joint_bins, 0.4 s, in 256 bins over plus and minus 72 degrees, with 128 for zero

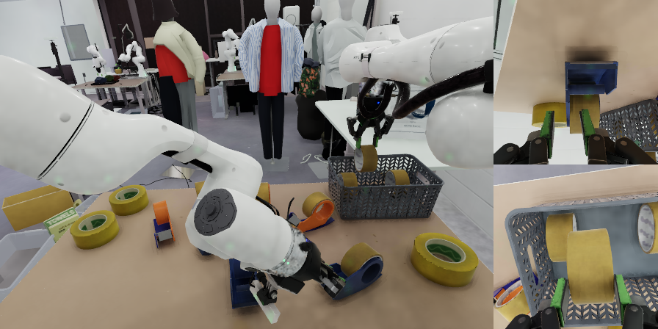R joints 5 35 -6 -62 3 98 1, 733 -407 204, 1 -1 -100, -1 -100 1, 45. L joints -33 17 -21 -123 78 182 113, 307 -196 96, 30 -60 -74, 89 45 0, 24. Camera -93 -56 569, 89 5 -45, 2 -100 -7

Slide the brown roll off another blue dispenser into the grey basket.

128 130 128 111 129 147 126 14 128 128 128 128 128 128 128 76
